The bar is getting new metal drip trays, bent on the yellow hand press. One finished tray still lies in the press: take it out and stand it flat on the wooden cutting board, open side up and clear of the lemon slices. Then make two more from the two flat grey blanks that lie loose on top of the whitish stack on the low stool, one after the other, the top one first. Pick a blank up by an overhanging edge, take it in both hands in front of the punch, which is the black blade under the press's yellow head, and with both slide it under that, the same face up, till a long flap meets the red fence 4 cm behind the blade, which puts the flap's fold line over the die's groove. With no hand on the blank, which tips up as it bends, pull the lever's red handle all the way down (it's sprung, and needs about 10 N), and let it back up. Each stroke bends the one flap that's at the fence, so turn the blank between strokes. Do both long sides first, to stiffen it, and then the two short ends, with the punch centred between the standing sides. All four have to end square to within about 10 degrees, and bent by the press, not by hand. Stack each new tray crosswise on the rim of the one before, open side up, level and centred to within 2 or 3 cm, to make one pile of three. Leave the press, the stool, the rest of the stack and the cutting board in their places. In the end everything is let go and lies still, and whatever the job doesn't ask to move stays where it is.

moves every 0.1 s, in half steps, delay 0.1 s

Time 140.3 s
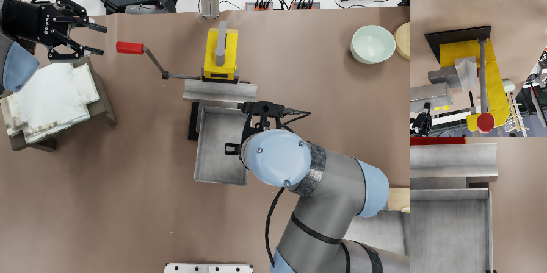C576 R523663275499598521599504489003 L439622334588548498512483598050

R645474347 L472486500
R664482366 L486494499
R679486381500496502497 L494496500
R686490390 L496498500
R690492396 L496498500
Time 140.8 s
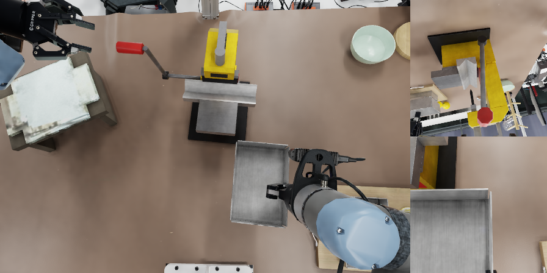C576 R546661253499598521599504490003 L434620334588548498512483598050

R692494400 L496498500
R692496402500496500497 L496498500
R693506408
R693514416
R696530426
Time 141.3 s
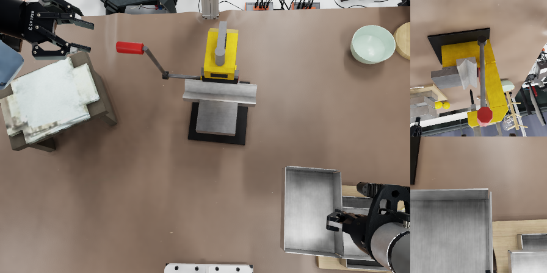C576 R578662236498598521600504492003 L434620334588548498512483598050

R698540434
R699548438
R701554442500498500497
R679548449
R656542456
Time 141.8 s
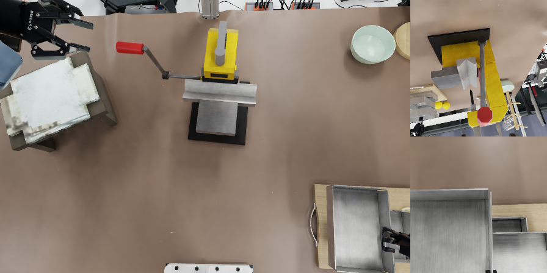C576 R604668227498598521600504492003 L434620334588548498512483598050

R610528469
R569518482
R537508490
R518504495
R508502498
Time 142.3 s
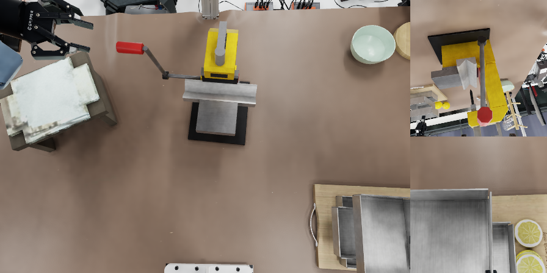C576 R620673223497598521600504493003 L434620334588548498512483598050

hold
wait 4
R500504502
R500512502
R500522502500498500497
R498530502
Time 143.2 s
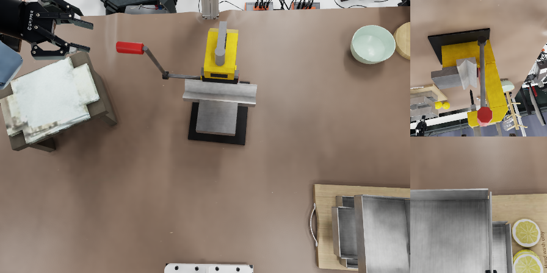C576 R621673222497598521600504493003 L434620334588548498512483598050

R498532500
R498532500500496500497
R498524500500496500529
R498516500500498500529
R498510500500498502529
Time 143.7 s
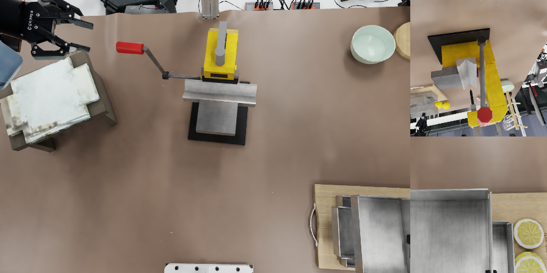C576 R621678223498598521600504494003 L434620334588548498512483598050

R496506500500500502529
R498504500500500502522
R498502500500500500506
hold
hold
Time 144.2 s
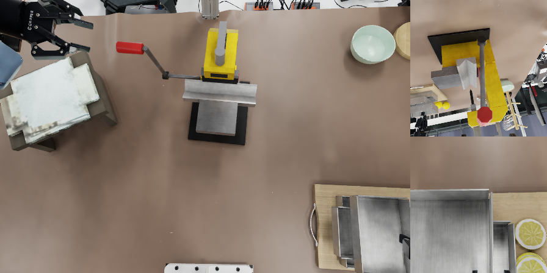C576 R621679223497598521600504495032 L434620334588548498512483598050

hold
hold
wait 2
R498486500
R498474500
R502444502
